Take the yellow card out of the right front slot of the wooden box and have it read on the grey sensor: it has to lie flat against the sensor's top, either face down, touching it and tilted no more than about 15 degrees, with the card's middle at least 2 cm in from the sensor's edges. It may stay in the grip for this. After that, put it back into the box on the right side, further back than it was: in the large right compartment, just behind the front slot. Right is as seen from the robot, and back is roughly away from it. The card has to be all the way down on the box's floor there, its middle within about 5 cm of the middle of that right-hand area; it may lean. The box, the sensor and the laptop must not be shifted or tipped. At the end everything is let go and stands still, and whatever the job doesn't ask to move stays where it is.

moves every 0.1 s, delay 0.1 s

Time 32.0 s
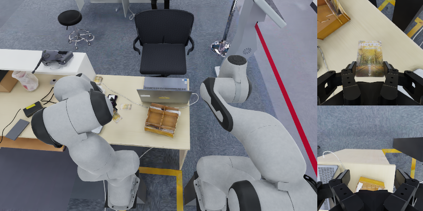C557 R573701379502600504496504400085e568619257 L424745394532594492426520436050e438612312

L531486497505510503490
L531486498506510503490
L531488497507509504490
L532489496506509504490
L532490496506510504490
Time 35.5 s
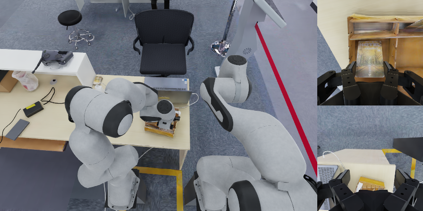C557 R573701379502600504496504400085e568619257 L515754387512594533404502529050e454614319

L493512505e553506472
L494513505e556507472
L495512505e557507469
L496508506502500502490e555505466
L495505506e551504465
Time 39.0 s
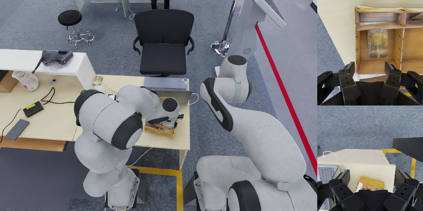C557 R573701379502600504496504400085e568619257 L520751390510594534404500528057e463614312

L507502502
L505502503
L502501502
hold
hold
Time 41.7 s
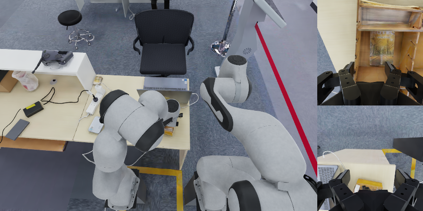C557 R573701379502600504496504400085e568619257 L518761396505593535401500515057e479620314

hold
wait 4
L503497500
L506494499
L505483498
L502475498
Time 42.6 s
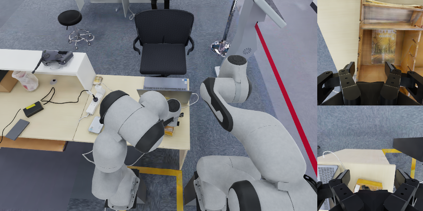C557 R573701379502600504496504400085e568619257 L520759396505593536401500514057e477619313

L499469498500500500528
L498472499500501500528
L498481498500500500525
L498488499499500500517
L498487500500500500509
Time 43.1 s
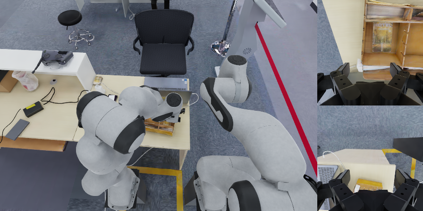C557 R573701379502600504496504400085e568619257 L520746396505593536401500515080e464614308

L500478499e503498468
L500470498e507499454
L499467497e506500452
L498483497
L497500500
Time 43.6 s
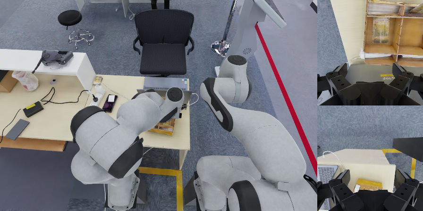C557 R573701379502600504496504400085e568619257 L521733395505593537401500514085e464613295

L498505502
L499502501
hold
L499501499
L499501500
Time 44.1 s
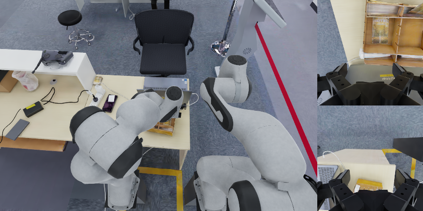C557 R573701379502600504496504400085e568619257 L520734396506593536401500514085e464613294

hold
hold
hold
hold
hold
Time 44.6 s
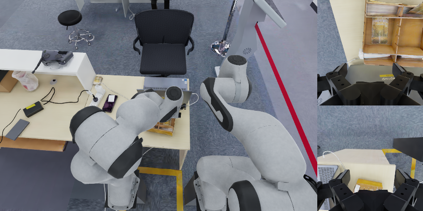C557 R573701379502600504496504400085e568619257 L520734396505593536401500515085e464613294

hold
hold
hold
hold
hold
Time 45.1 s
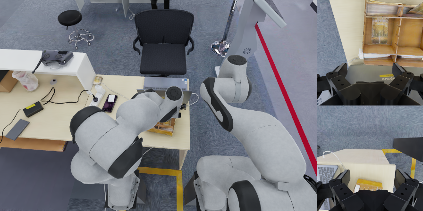C557 R573701379502600504496504400085e568619257 L520734396505593536401500514085e464613294

done
